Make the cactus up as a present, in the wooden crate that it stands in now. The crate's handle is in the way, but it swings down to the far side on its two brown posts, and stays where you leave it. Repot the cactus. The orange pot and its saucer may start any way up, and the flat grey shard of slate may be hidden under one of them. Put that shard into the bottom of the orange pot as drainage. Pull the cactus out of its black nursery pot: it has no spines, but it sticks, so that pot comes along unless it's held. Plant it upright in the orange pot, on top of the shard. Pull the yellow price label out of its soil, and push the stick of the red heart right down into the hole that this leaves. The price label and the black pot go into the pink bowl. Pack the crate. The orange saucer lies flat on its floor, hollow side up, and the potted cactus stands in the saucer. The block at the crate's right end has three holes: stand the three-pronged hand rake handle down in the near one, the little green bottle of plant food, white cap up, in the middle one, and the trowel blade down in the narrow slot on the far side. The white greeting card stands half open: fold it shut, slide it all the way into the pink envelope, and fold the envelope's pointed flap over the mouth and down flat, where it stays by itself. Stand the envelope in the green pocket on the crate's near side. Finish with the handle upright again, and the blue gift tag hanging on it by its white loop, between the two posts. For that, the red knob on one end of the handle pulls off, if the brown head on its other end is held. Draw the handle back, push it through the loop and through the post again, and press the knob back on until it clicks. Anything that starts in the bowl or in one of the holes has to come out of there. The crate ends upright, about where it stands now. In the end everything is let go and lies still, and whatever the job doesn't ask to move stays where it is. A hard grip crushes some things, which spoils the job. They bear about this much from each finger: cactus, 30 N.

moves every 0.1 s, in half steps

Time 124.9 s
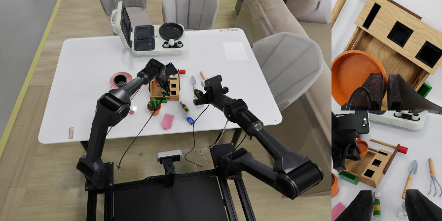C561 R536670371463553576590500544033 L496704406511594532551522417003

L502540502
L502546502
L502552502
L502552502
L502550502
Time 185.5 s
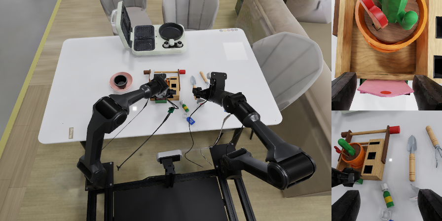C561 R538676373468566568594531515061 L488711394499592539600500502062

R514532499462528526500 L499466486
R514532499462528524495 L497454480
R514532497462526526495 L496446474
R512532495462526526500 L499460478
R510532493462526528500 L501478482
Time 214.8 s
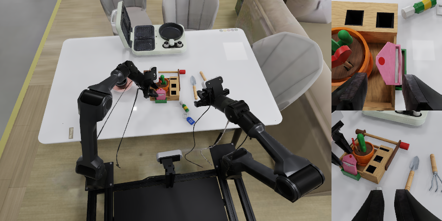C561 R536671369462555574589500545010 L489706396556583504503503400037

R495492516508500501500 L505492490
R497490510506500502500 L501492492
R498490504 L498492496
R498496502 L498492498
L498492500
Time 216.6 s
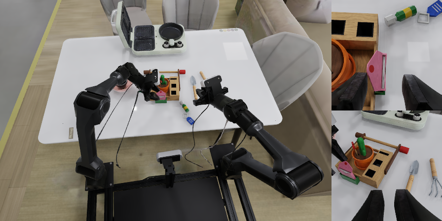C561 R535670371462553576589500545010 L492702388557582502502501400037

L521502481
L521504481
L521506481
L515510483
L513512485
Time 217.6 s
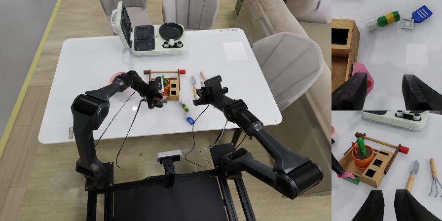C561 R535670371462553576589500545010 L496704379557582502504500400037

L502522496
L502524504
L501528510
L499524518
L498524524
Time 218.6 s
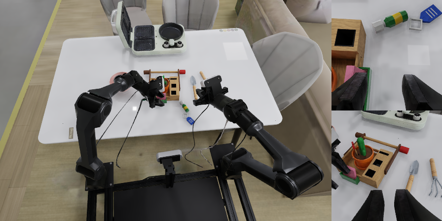C561 R535670371462553576589500545010 L497707383558581503503501400037

L493512516
L491512515
L491512515
L490510507
L488510499
L487506491
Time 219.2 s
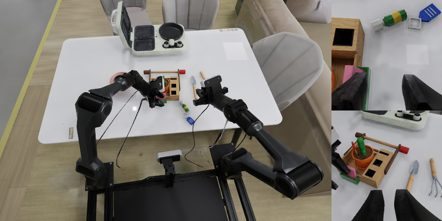C561 R535670371462553576589500545010 L497707382558581502503500400037

L485500485
L485490487
L483482491
L480480497
L480480497
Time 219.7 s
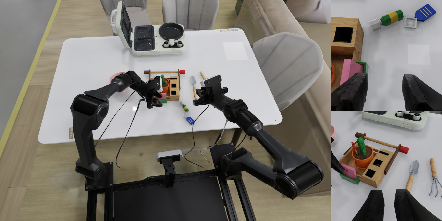C561 R535670371462553576589500545010 L494703381558581504504502400037

L484488495
L486492493
L486492493
L486490495
L488492495
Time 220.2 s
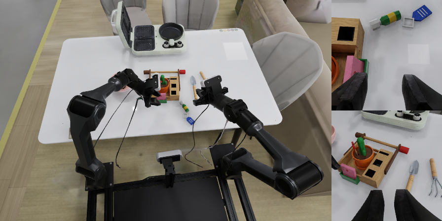C561 R535670371462553576589500545010 L492700380558582504504502400037

L488492495
L488492497
L488492497
L490496497
L494498500
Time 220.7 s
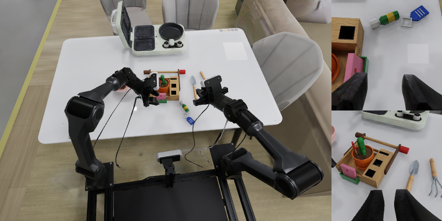C561 R535670371462553576589500545010 L491698379558582504504502400037

L496502500
L496504500
L496502502
L496504502
L498502500
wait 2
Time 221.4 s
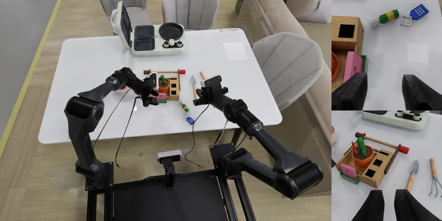C561 R535670371462553576589500545010 L490698379557582503503502400037

hold
R496516504490500495500 L488492499500490504500
R490534507479500491500 L476484496501478508500
R485552511467500484500 L462474492503464510500
R483564511461498480500 L454472491505456512500
R485570511459498477533 L452470493509452511500
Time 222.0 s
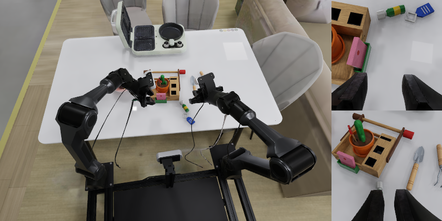C561 R533678373466568565589500546017 L483693377551585513521502402037

R485572509457498477533 L450470497511450509500
R488570507457498477519 L452470495514450505500
R488568505455498477500 L452470497516450501500
R488566501455498475500 L452470499518450497500
R488566497455498475500 L452468501520452495500
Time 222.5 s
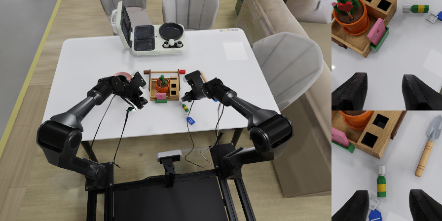C561 R529691377476587544588500547042 L473685374542585532550508414037

R490566495453498475500 L454466501523452491500
R494564494453498475500 L456464501525454490500
R495560492453498475500 L458464503527456486500
R495556488453498475500 L460462503529458484500
R497548482455498477500 L462460504531460482500
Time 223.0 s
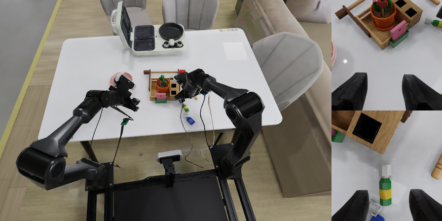C561 R524708381491599515588501548042 L461676369534576555578510438037

R503536478459498479500 L466460506531464480500
R508516472469498484500 L477470515527476486500
R514494469481498489500 L485472517525482488500
R516482467486498493500 L489474515525486488500
R518476467490498495500 L489472515525486488500
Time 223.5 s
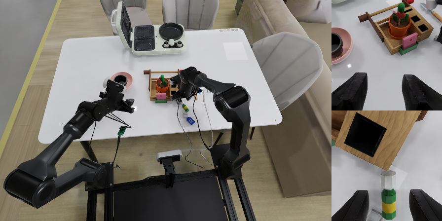C561 R522714382496600504588502548042 L455671365531567567589505454037

R518476465490498495500 L491474517525488490500
R518476465490498493500 L496480524522494495500
R520476465490498493500 L500480524522496495500
R518480469490500495500 L501480522522496495500
R515486477492500496500 L501478520522496493500
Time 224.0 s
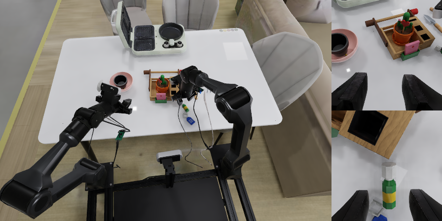C561 R523711380497600502587502549042 L452668363530561573592501461037

R511494483494500496500 L501476520523496491500
R507500490 L503478522522498495500
R504502496 L504482526520498497500
R502502498 L506484528516500499500
L508486529516502503500
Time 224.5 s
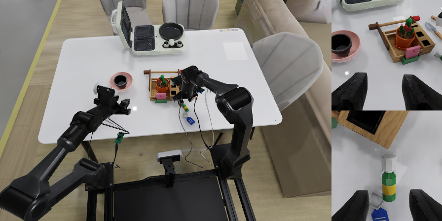C561 R524711378498600499587502549042 L451667362530558576594497465037

L510486529516504505500
L510486529516504503500
L510486527514504503500
L509486523512504501500
L505488514510502499500
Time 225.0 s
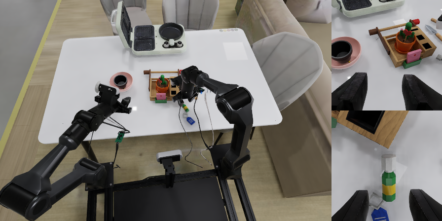C561 R524711378498600499587502549042 L452666365530555578593502463037

L503490510508500499500
L502492504
hold
hold
hold
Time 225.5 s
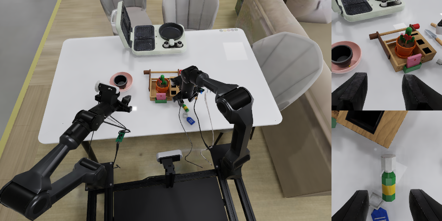C561 R524711378499600500587502549042 L452665366530553579593501464037

hold
hold
hold
R500520502500500500492
R500536502500500500492
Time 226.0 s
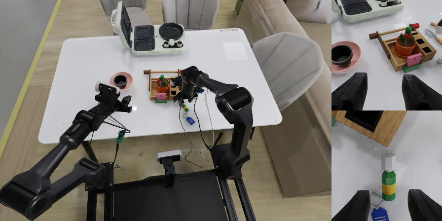C561 R525712377499600499587501549037 L452665366531553579593502463037

R498538504500500500495
R498540506
R496536508
R498534506
R498530506
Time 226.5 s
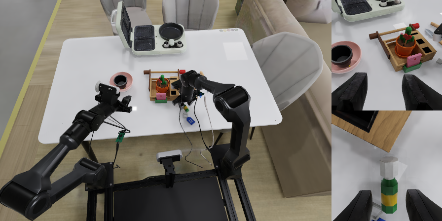C561 R525718377499600498587501549034 L452665366531553579593501463037

R498522506
R498520506
R498522506
R498524504
R498524504
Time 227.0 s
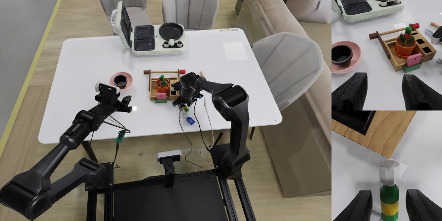C561 R525721377499600498587501549034 L452665366531553579593501463037

R498516506
R498512506
R498508506
R498506506
R498506504
R498506504
R498506504
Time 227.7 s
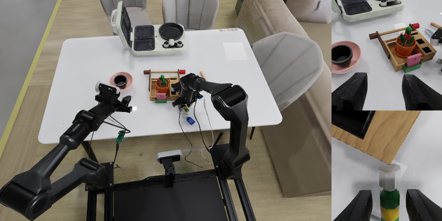C561 R524723377499600499587501549034 L452665366531553579593501463037

R500504502
hold
hold
hold
R500500500500500500476
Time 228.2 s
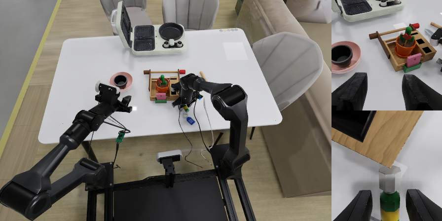C561 R524723378499600499587501549028 L452665366531553579593501463037

R500500500500500500476
R500500500500500500488
R500500500500500500491
R500500500500500500491
R500500500500500500491
R500484500
R502468500
R512460497500490500490
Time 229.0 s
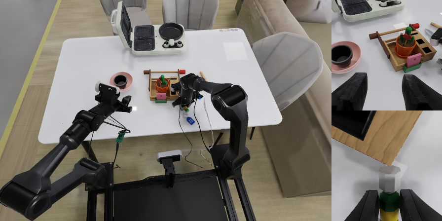C561 R524722377499600498587501549020 L452665366531553579593501463037

R520452497502484502490
R538462494502470502490
R555476489502464500490
R565488484500458498490
R565494484500456500490
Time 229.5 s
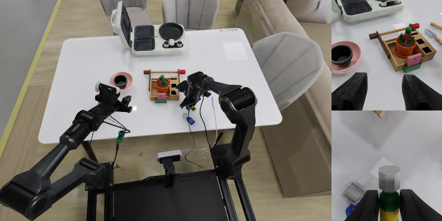C561 R532717376499600498576501565020 L452665366531553579593501463037

R565494488500454500490
R565496490502454500490
R565498488502454502490
R565498488502454502490
R563498488500454502490
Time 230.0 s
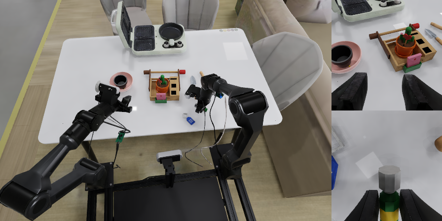C561 R548717373500600498548501588020 L452665366531553579593501463037

R561500488500454500490
R561500486500454500490
R561502486500456500490
R543502491500468502490
R537502492500472502490
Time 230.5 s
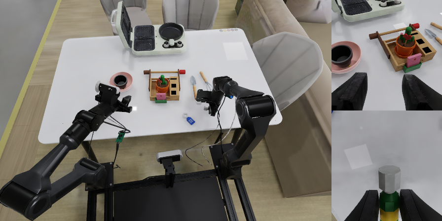C561 R560717371500600499519501598020 L452665366531553579593501463037

R533502490498476502490
R533502490498478502490
R527502492498482502490
R521504491498484502490
R518504493498488502490
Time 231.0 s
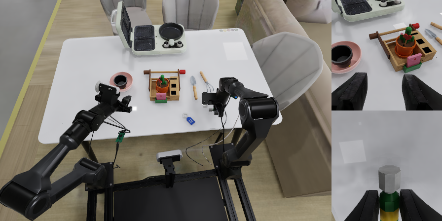C561 R565717371500600500504500600020 L452665366531553579593501463037

R516504493498488502490
R516504493498490502490
R516504493498490502490
R512504493498494502490
R506502494
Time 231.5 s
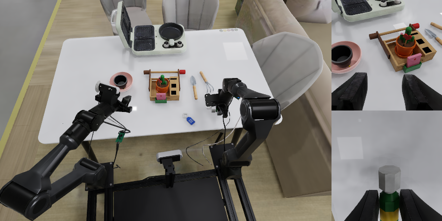C561 R569717370500600500497500600020 L452665366531553579593501463037

R502502496
R500504496
R500504496
R500504496
R500504496
R500504496
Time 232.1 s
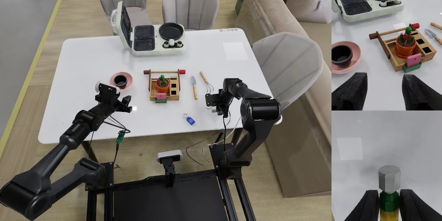C561 R569717370499600500497500600020 L452665366531553579593501463037

R500504496
R500504496
R500502496
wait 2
R500510498
R500520498
R500526500498498498490
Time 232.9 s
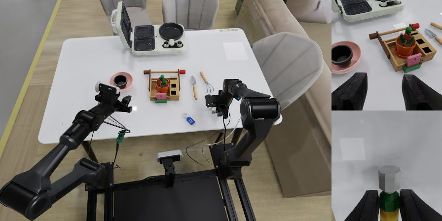C561 R569718369499600499497501600020 L452665366531553579593501463037

R502528504
R502524506
R502518506
R500512506
R500508506
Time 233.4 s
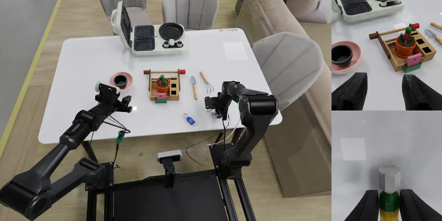C561 R569723369499600498497502600020 L452665366531553579593501463037

R500504504
R500502504
R500502504502498498514
R500502504502498498514
R500502504502498498509
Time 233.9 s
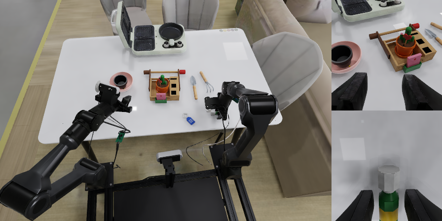C561 R569723369500600498497502600032 L452665366531553579593501463037

hold
hold
hold
R500484500
R500466500
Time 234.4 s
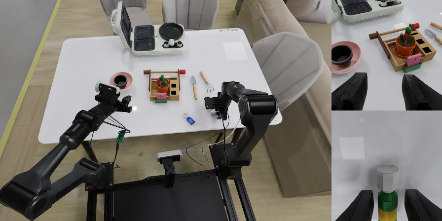C561 R569723369500600498497502600032 L452665366531553579593501463037

R492444499500498494500
R484424501501498490500
R468420500499500478511
R458422497498502468511
R466448496500504470505
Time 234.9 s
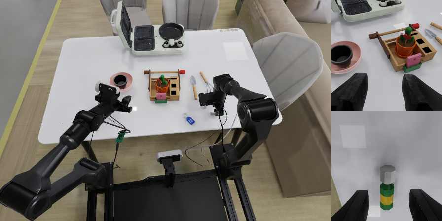C561 R563711369513599497495503600042 L452665366531553579593501463037

R480472497501506478500
R490488499503504484500
R492494501503502486500
R492498501503502486500
R496496500501500488500
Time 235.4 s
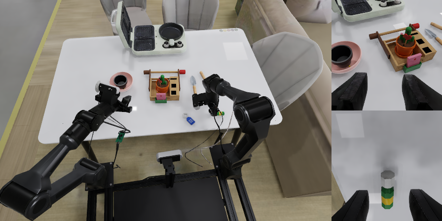C561 R559710369522597500497501600042 L452665366531553579593501463037

R502494500501500492500
R506492500
R506492500
R506492500
R506492500
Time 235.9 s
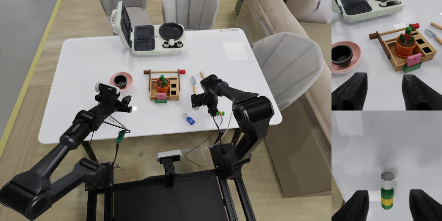C561 R559710369524597500497501600042 L452665366531553579593501463037

R506492500
R504494500
R502496500
hold
hold
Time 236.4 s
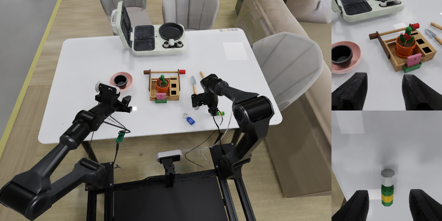C561 R560710369525597499497502600042 L452665366531553579593501463037

hold
R504516500500502500492 L517514519496506504500
R510534501500502500492 L536530538492510507500
R512538501500502500495 L539530543492512507500
R512540499 L545532549492512505500
R512538499 L549534553492514505500
